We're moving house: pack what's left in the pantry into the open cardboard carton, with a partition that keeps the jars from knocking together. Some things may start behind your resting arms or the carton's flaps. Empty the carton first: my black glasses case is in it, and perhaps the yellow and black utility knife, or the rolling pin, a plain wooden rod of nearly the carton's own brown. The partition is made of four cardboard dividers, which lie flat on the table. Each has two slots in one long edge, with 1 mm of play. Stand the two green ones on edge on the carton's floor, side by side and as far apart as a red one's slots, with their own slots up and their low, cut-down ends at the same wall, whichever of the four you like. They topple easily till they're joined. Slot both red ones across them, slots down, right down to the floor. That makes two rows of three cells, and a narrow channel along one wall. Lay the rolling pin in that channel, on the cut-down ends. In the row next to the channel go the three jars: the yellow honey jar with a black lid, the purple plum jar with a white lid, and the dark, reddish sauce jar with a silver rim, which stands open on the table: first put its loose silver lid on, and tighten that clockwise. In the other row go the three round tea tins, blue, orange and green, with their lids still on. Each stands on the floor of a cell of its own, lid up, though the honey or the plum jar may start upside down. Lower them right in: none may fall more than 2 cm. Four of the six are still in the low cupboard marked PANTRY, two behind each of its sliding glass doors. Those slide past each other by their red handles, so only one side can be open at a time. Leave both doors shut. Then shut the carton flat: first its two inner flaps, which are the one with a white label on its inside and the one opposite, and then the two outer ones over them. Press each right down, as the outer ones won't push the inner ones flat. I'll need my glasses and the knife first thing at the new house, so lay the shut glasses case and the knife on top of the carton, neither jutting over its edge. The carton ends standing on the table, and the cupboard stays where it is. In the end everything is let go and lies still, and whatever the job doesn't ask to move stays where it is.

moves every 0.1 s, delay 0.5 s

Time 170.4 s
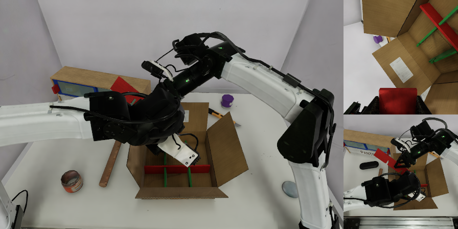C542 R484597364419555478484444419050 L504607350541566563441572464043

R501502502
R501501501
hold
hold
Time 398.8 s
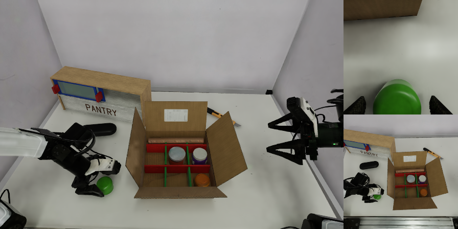C542 R564602342415543532465500406085 L448663340552585498495500400077

hold
hold
hold
hold
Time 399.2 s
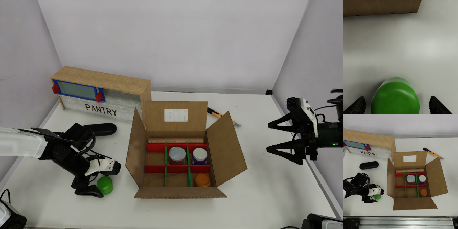C542 R564602342415543532465500406085 L448663339550586498496500400077

L500500500500500500460
L500500500500500500460
L500500500500500500472
L500500500500500500485
L500500500500500500485
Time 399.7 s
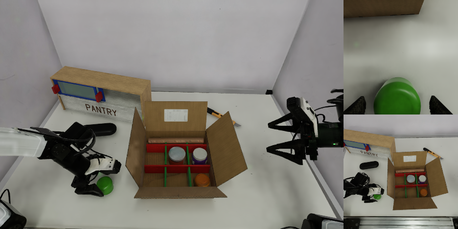C542 R564602342415543532465500406085 L448662340550586498497500400077

L500500500500500500485
hold
hold
hold
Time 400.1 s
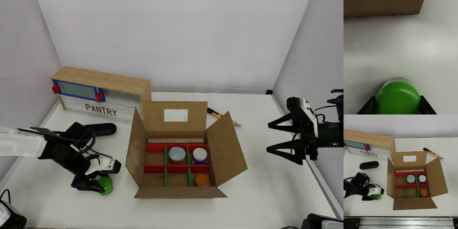C542 R564602342415543532465500406085 L448662340550586498497500400051

hold
L496486493497500502490
L492472487494500504490
L492456495497500504490
L493449503500499504490
L493451511503499504490
L492454515505499504490
L493452521507500504490
L495448525509501504490
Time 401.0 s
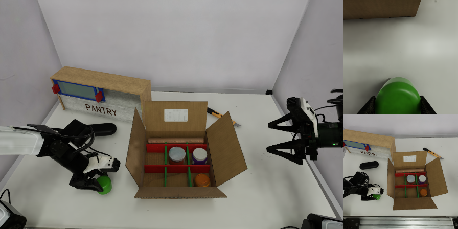C542 R564602342415543532465500406085 L448655340550587498497500400051

L500443528511502503490
L503444528512504503490
L510449525510506503490
L517452523509509503490
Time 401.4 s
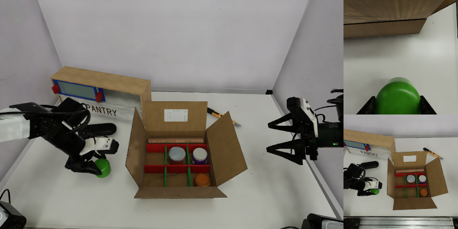C542 R564602342415543532465500406085 L449637345550587505498507400051

L532459518506514502490
L545464513504519501490
L549483505500520501490
L548497500497520502490
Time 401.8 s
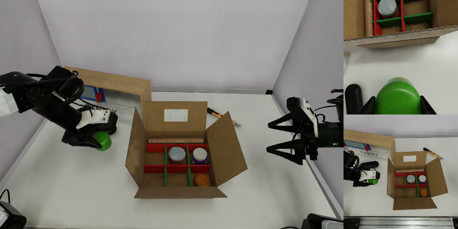C542 R564602342415543532465500406085 L451615354552584518496523403051

L545507495494519502490
L532508495495514501490
L533512493494514501490
L534517489493514501490
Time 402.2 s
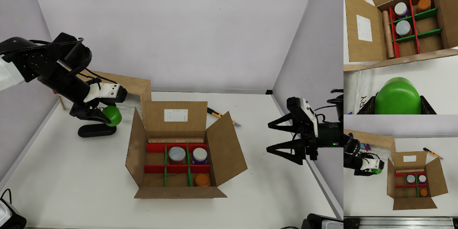C542 R564602342415543532465500406085 L461600360555581519486532406051

L543519489492516501490
L546528486491517502490
L542532484490517503490
L539534483490516504490
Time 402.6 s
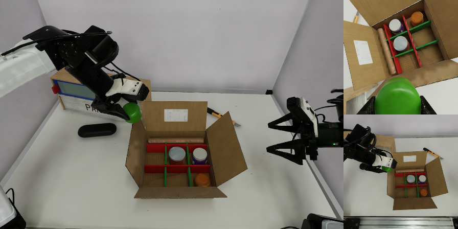C542 R564602342415543532465500406085 L474599360555583509471529409051

L526524487492512502490
L525526486492511502490
L524528483491511502490
L530533482491513503490
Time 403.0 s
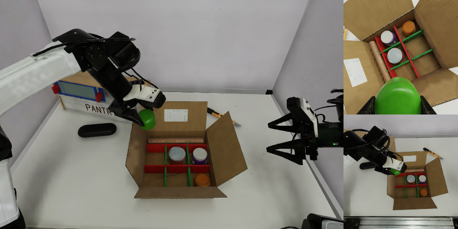C542 R564602342415543532465500406085 L487605357553585496457523413051

L532541480490514503490
L530544478490513504490
L523538480491511503490
L521534484493509502490
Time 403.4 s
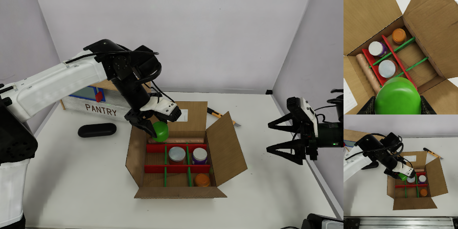C542 R564602342415543532465500406085 L494611354549586487449517416051

L519531486494508500490
L517529489494507500490
L514530492495506499490
L512530495496505499490
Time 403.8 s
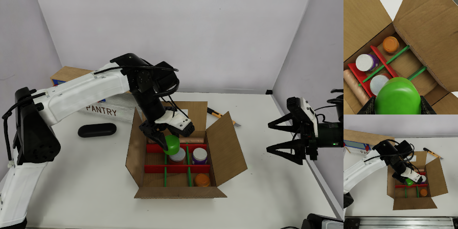C542 R564602342415543532465500406085 L504623348542588476438508422051

L510528496496504498490
L507526496496504499490
L504526494495503500490
L502524494495503500490
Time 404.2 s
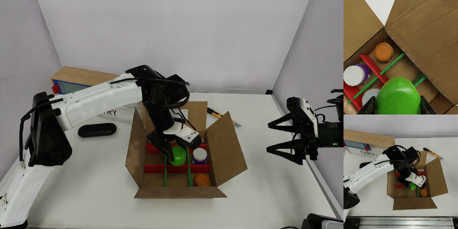C542 R564602342415543532465500406085 L507630345538588471434504425051

L500525493495503501490
L500523493495503501490
L500520493495503501490
L500518493495503500490
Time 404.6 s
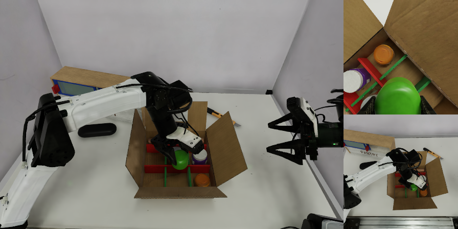C542 R564602342415543532465500406085 L509633345539587471434505425051

L500517493495503500490
L500516493495503500490
L501512494496503500490
L501511494496503500490
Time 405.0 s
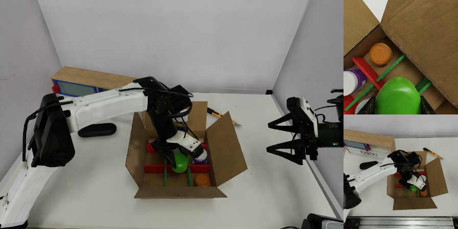C542 R564602342415543532465500406085 L509637345538588470434503425051

L500511495496502500490
L500511496496501501490
L499509497
L500504499
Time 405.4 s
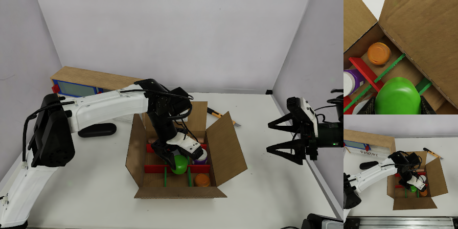C542 R564602342416543532465500406085 L509638345538588470433503426051

hold
L500498501
L500498501
L500498501
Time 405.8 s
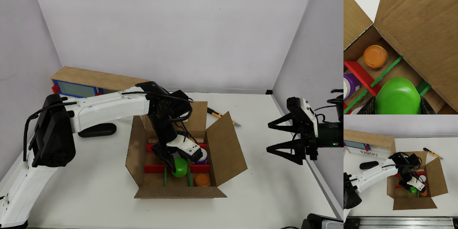C542 R564602342416543532465500406085 L509640343537587466432500427051

L500498501
L500498501
L500498501
L500498501
L500498501
hold
L501503501500501498490
L502508502500501497490
L502515502500501497490
L501521500
L501522500
L502520501
L503519502
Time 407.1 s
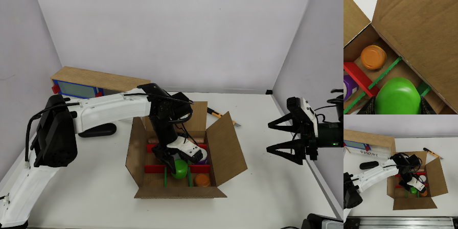C542 R564602342416543532465500406085 L509641343537586465432500427051

L503519502
L502515501
L501515500
L501514500
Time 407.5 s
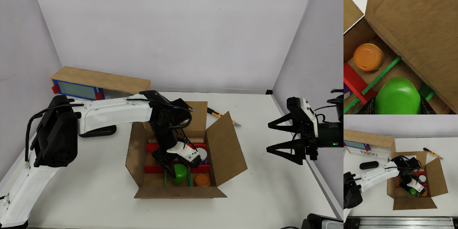C542 R564602342416543532465500406085 L509648343536586464431499427051

L500515500
L500514499
L499514499
L498516498498501501490
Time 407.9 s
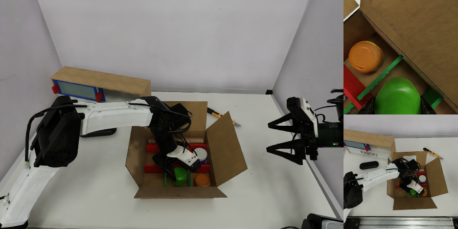C542 R564602342416543532465500406085 L509652343538586465431501427051

L497517498
L497516498
L497513498
L498509498
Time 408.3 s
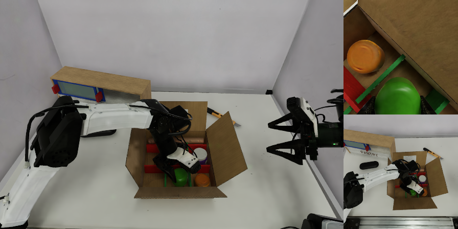C542 R564602342416543532465500406085 L510654343539586466431502427051

L498508498
L498508498
L498508498
L497507498
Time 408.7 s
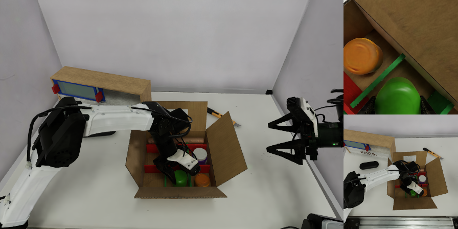C542 R564602342416543532465500406085 L510657343538586465431501427051

L498505499
L499502500
hold
hold
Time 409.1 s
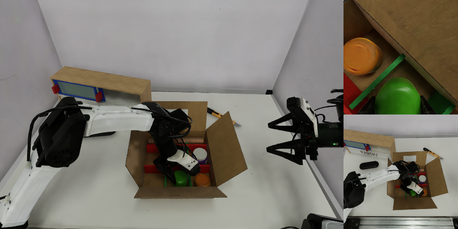C542 R564602342416543532465500406085 L509658343538585465431501428051

hold
hold
hold
hold
